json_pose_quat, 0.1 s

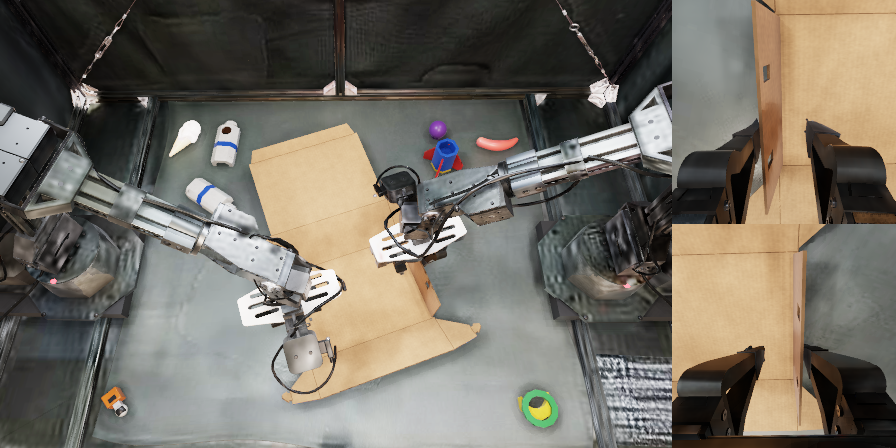R -9 -130 72, -1 0 -100, 31 -95 0, 32. L -91 69 73, 1 0 -100, 32 -95 1, 33. Camera -295 -15 828, 43 2 -90, 1 -100 -2
{"right": {"position": [-0.009, -0.130, 0.072], "rotation": [0.000, 0.987, 0.159, -0.004], "gripper": 0.032}, "left": {"position": [-0.091, 0.069, 0.073], "rotation": [0.003, 0.987, 0.164, 0.004], "gripper": 0.033}}

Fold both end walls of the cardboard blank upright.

{"right": {"position": [-0.016, -0.123, 0.070], "rotation": [0.005, 0.986, 0.168, 0.003], "gripper": 0.031}, "left": {"position": [-0.081, 0.060, 0.069], "rotation": [-0.007, 0.985, 0.172, 0.001], "gripper": 0.032}}
